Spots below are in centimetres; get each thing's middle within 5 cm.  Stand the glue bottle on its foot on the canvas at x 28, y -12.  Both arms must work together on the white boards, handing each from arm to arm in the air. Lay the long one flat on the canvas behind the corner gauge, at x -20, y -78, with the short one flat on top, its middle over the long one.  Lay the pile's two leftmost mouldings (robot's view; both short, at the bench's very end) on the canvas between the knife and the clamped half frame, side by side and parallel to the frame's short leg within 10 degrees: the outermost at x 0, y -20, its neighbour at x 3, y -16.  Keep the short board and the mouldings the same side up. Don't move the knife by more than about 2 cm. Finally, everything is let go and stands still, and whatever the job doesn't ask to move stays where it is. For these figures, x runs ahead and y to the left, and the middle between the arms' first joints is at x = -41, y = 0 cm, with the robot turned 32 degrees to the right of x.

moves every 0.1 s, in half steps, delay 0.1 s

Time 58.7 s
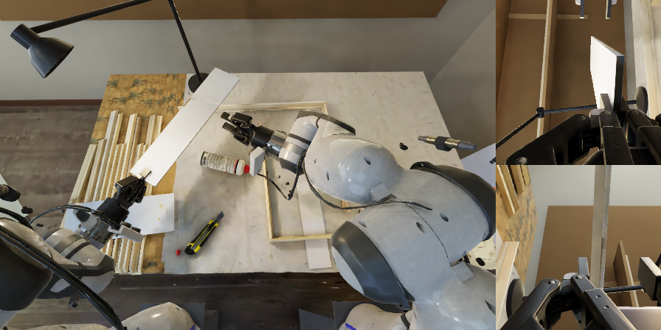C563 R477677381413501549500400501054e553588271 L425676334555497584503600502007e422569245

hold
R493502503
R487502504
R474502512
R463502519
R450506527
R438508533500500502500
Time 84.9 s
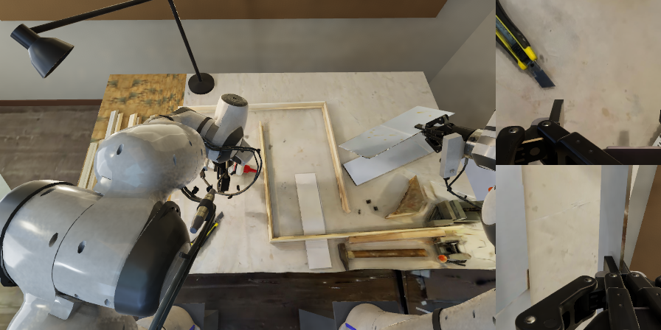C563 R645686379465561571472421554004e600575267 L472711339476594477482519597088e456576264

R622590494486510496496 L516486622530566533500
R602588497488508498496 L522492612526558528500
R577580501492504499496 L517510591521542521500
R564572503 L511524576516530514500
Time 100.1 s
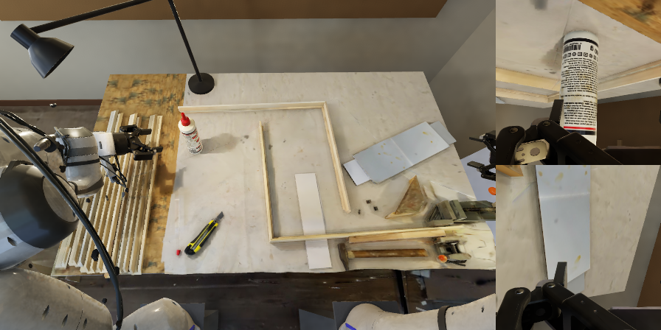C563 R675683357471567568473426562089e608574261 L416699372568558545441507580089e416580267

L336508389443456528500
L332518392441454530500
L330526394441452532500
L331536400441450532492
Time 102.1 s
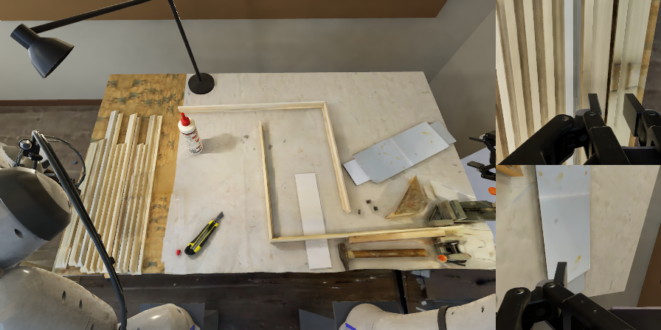C563 R675683357471567568473426562089e608574261 L349714329513599503401513496030e414580265

L475520508495508509500
L478518509495506507500
L485516506495504505500
L491508505
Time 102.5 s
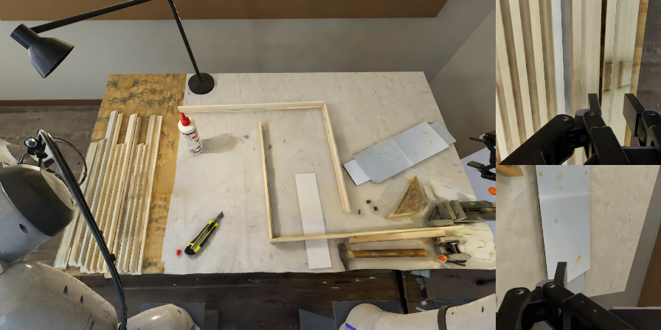C563 R675683357471567568473426562089e608574261 L346716330510599500401510499030e413581267

L496502501
hold
L503494496
L503494496
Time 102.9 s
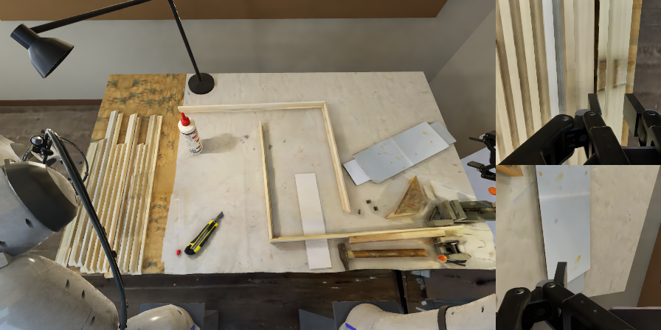C563 R675683357471567568473426562089e608574261 L345717330509600499400509499030e413583269

L505496497
L507496497
L507496497
L507496497
L507496497
L507496497
L507496497
L507496497
L505498497
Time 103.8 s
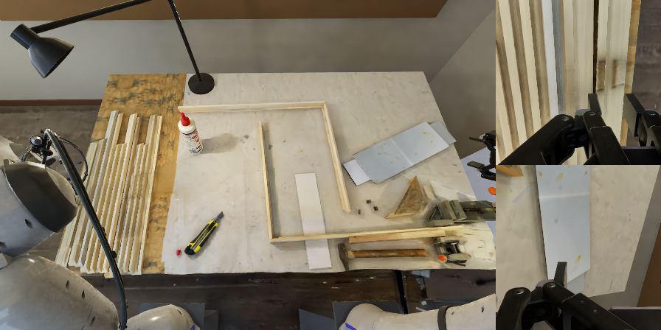C563 R675683357471567568473426562089e608574261 L345716330509600499400509499030e413582269

L504500499
hold
hold
hold
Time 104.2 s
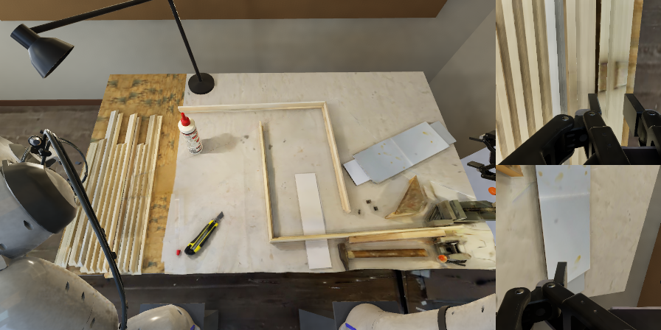C563 R675683357471567568473426562089e608574261 L346716330509600499400509499030e413582268

hold
L500504502
L500510502
L500520502
L498530502502498500500
L496544501
L493556505
L493558507
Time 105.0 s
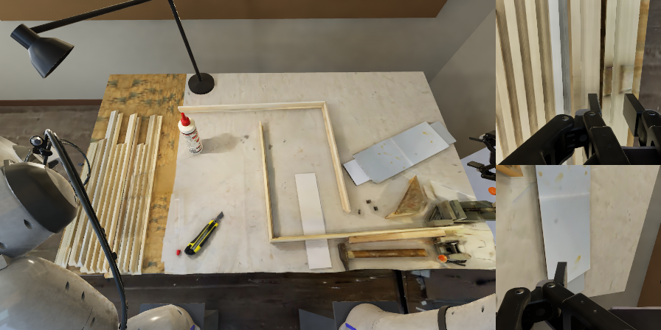C563 R675683357471567568474426562089e608574261 L347719329509600499400509499030e413583269

L491558509
L489550508
L488542510
L486532510
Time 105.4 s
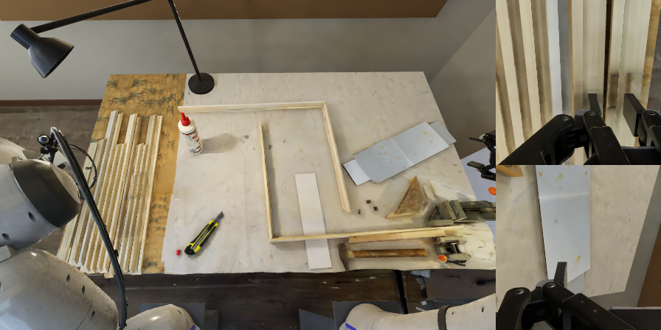C563 R675683357471567568474426562089e608574261 L348725329509600498400509499030e412585272

L486524510
L486518512
L486516512
L486516512
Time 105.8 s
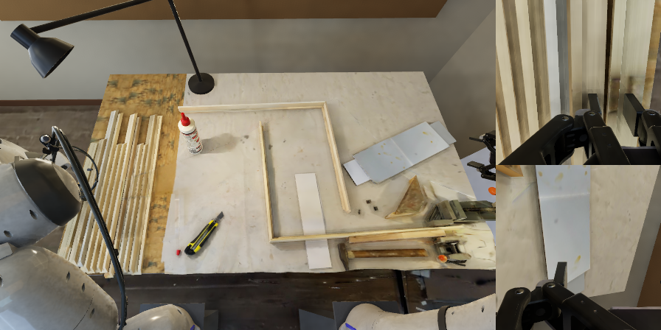C563 R675683357471567568474426562089e608574261 L348726329509600498400509498030e412586272

L486516512
L489504508502500500470
L493490507502500500470
L507456505500500500473
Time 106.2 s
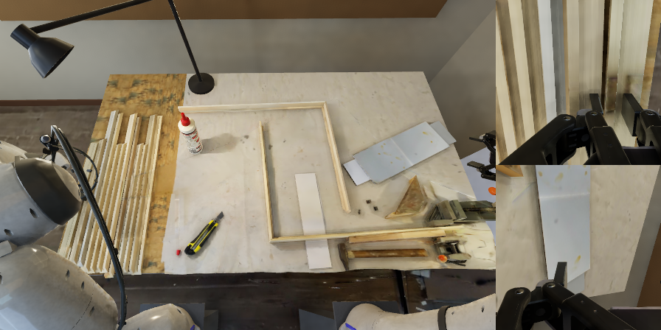C563 R675683357471567568474426562089e608574261 L347727329509600500400509498022e411586273

L522428501500500500483
L549386497500498502491
L574350491497498504491
L608330483495498505491
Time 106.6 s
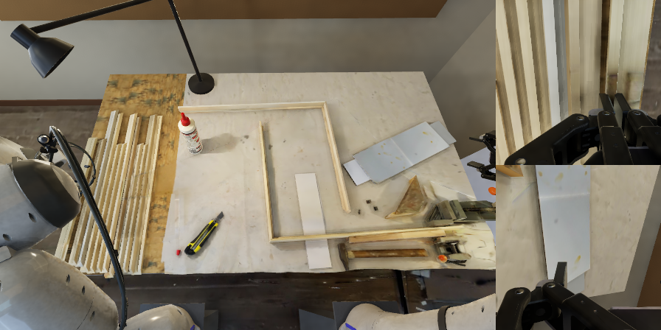C563 R675683357471567568474426562089e608574261 L348718333507600502400507499009e415582268

L633322477495496505491
L655334474495496505491
L666346472497494506491
L674364473497494506491
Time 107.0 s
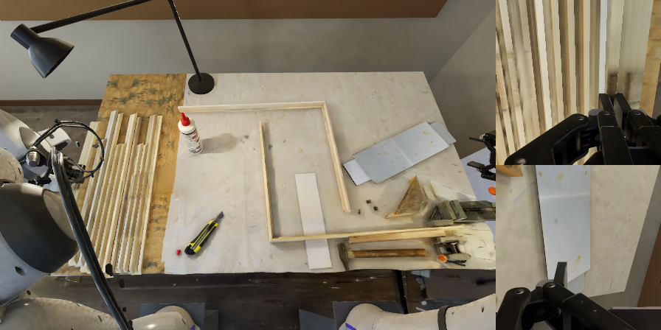C563 R675683357471567568474426562089e608574261 L366694335503600501400503499009e426571252

L676376473497494506491
L679388476497496506491
L679396480497496506491
L679408482497496508491
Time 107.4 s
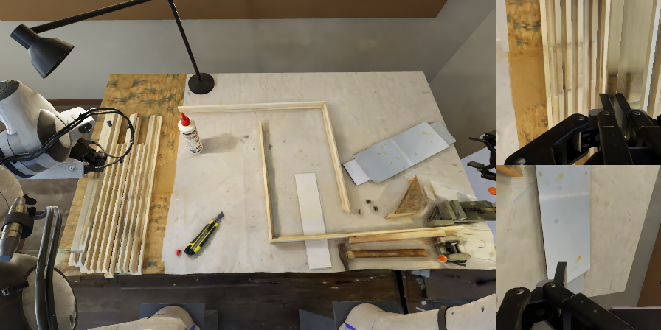C563 R675683357471567568474426562089e608574261 L389679337502600501400502498009e432565237

L676416484497494508491
L676428485495494507491
L676438487495494507491
L675450489497494508491
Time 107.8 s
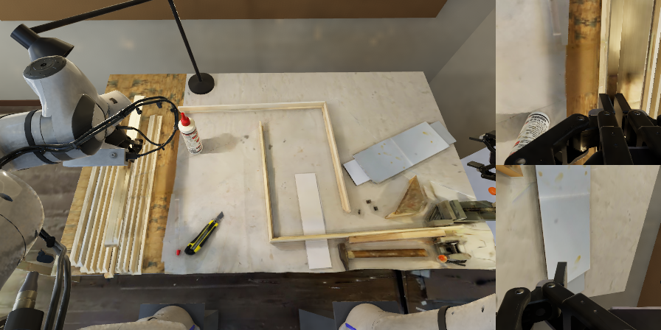C563 R675683357471567568474426562089e608574261 L417667339501600501400501498009e437564226

L677460494497494508491
L678472496497494506491
L680482498495494503491
L680502502496492499491
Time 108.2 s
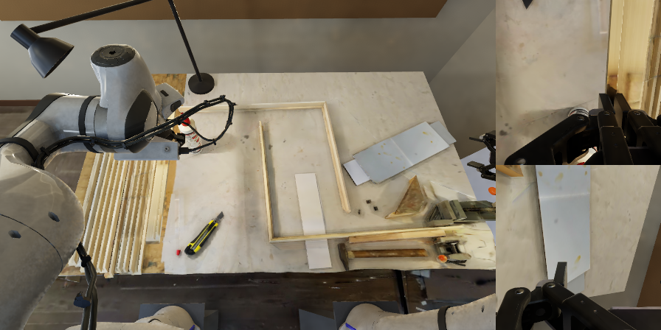C563 R675683357471567568473426562089e608574261 L446662340498600502400498498009e441564223

L679520506496492499491
L671550509494492499491
L668572515496494499491
L653600517496494497491
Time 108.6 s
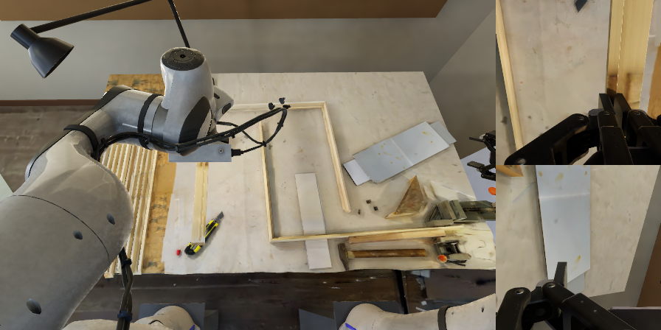C563 R675683357471567568473426562089e608574261 L476667339497600501400497498009e445565230

L641620517499494496491
L617640513499492496491
L600652511498492498491
L574654505498494500491
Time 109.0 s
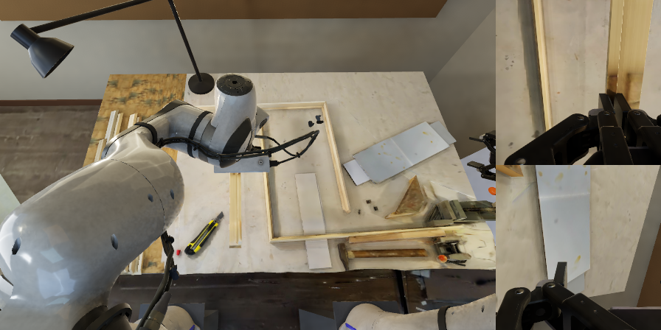C563 R675683357471567568473426562089e608574261 L494683340500600500400500497009e449566242

L556654502
L536640501
L524626500
L512604498
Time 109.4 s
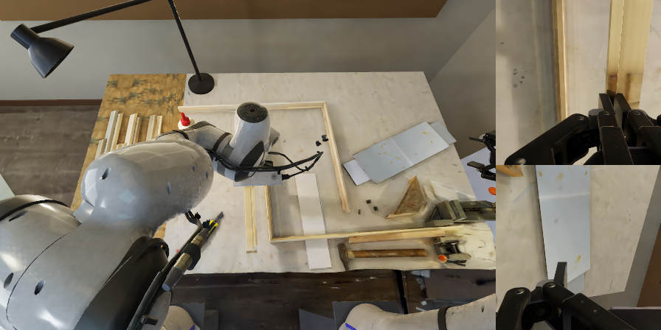C563 R675683357471567568473426562089e608574261 L503706339502600498400502496009e453572257

L504584499506498503491
L498566500505498505491
L494554499505498505491
L494542499505498505491
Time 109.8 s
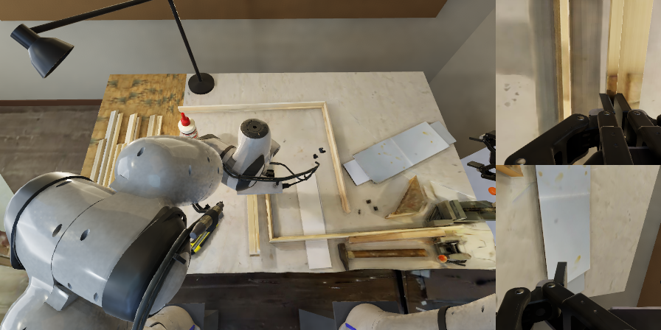C563 R675683357471567568473426562089e608574261 L505720339503600498400502496009e456577266

L494538499505498505491
L494532499503498507491
L492528497503498507491
L494520499503498507491
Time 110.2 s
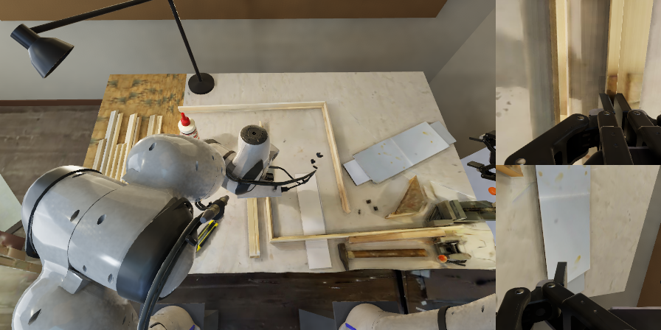C563 R675683357471567568473426562089e608574261 L505725338503600498400502495009e457579270

L494514501505498505491
L494508501505498505491
L494506501503500507491
L492504499503500507491
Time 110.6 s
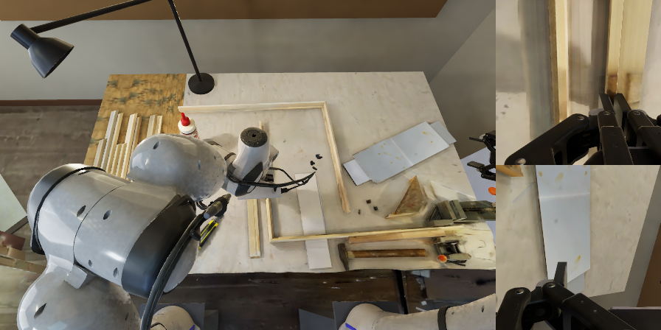C563 R675683357471567568473426562089e608574261 L505727338503600498400503495009e457580271

L492504499503500507491
L492504499503500507491
L492504499503500505491
L492504499
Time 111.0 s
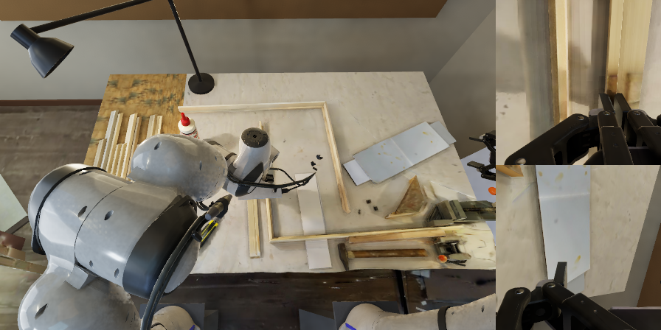C563 R675683357471567568473426562089e608574261 L505727338502600499400502495009e458580270

L492504499
L492504499
L492502499
L481488495501500504515
L471472494501500504515
L439448487501500504515
